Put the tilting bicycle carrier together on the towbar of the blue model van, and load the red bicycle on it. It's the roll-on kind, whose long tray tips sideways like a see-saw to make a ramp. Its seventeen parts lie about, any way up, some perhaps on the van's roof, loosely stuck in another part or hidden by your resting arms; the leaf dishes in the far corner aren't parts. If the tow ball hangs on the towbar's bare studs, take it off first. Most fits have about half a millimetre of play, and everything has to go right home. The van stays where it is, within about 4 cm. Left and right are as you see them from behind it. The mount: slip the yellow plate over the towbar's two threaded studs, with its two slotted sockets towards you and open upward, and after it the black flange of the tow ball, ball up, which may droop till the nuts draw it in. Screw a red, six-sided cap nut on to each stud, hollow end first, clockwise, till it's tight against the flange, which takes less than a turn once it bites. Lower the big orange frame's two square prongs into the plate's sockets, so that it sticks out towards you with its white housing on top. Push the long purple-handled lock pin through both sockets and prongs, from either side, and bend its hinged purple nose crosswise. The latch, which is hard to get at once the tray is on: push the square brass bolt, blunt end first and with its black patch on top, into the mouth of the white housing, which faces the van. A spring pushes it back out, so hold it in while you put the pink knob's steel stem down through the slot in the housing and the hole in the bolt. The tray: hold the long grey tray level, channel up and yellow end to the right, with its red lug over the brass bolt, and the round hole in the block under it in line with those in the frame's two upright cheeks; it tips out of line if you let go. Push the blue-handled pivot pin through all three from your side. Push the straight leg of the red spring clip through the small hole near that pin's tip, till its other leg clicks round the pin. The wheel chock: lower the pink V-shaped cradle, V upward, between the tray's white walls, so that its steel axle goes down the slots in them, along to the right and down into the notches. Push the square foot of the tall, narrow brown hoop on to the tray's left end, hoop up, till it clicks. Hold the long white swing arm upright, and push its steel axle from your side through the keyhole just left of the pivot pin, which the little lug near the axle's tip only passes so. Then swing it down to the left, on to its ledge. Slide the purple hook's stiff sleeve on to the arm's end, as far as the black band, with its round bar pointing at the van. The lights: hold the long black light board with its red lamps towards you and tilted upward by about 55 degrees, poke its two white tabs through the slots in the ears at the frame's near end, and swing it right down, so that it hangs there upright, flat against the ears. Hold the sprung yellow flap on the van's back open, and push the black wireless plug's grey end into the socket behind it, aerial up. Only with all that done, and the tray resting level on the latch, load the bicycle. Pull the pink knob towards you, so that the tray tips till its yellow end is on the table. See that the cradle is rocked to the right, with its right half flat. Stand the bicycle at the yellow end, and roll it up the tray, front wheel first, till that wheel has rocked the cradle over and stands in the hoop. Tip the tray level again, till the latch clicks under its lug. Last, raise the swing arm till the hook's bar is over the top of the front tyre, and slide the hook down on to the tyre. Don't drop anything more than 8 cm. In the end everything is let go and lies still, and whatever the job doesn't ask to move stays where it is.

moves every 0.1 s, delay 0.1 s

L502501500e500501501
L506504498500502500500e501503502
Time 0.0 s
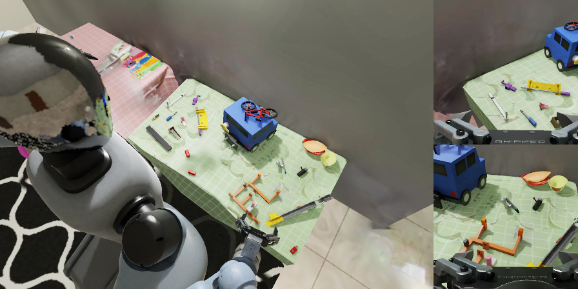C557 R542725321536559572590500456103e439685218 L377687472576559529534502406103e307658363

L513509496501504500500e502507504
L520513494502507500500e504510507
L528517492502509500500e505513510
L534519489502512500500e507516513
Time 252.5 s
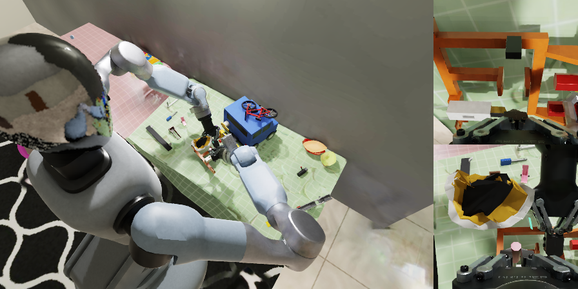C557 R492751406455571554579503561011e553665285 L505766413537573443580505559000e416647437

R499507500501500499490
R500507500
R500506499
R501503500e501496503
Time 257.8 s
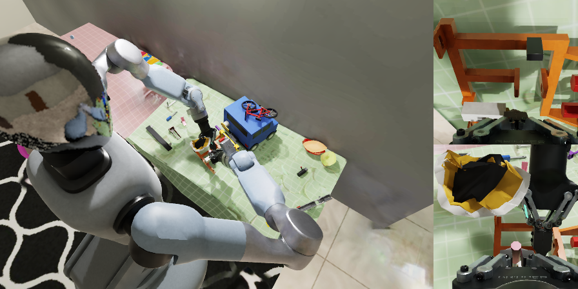C557 R492755407455569557579500561011e552666285 L501767410537573443580505559000e413646438

R499502498
R499503498
R499504498
R500506498
R501507498
R501507498
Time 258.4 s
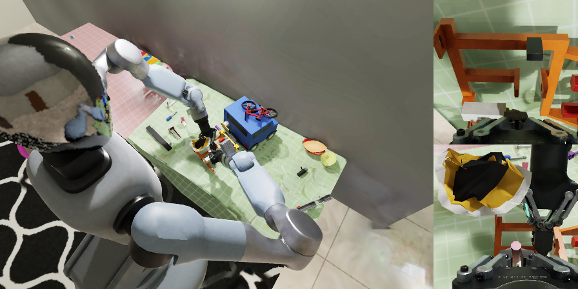C557 R492756407455569557579500561011e552666285 L501767410537573443580505559000e413646438

R501509498
R501510497
R501510497
R501509496
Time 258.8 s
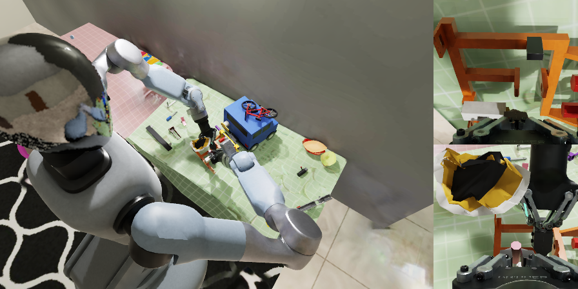C557 R492756408455568558579500562011e552667286 L501767410537573443580505559000e413646438

R502509496
R502509495
R502509495
R502509495
R502509495
R502509495
R502509495
R502509495
R502509495
R502509495
R502509495
R502506495499500500490
R502504494501500500490
R502501494501500501490
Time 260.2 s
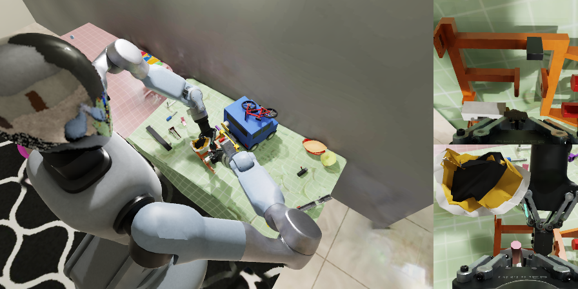C557 R492756408454567559578499562011e552667285 L501767410537573443580505559000e413646438

R501499494501500502490
R500500495
R501501496
R501502497
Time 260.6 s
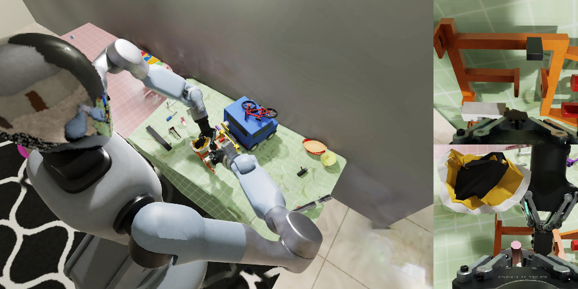C557 R492755407453565560578499562011e552667284 L501767410537573443580505559000e413646438

R501502497
R501503497
R501504497
R501506497
R501507498
R501508498
R501508498
R501509498
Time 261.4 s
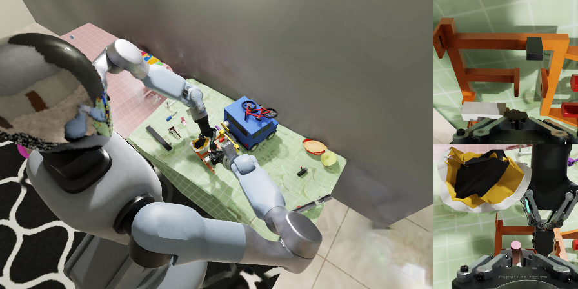C557 R491756407453565560578500562011e552668284 L501767410537573443580505559000e413646438

R502510498
R503507499
R503504499
R503503499
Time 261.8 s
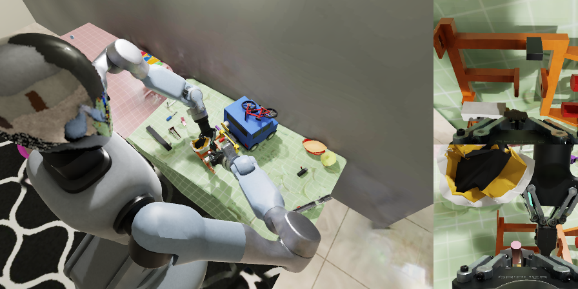C557 R491758407452565559578500562011e551668285 L501767410537573443580505559000e413646438

R503503500
R503503500
R503502500
R503502500
R502502500
R502501500
R502501500
R502501500
R502501500
R502501500
R502501500
R502501500
R502501500
R503503500
R503506500
R503506500
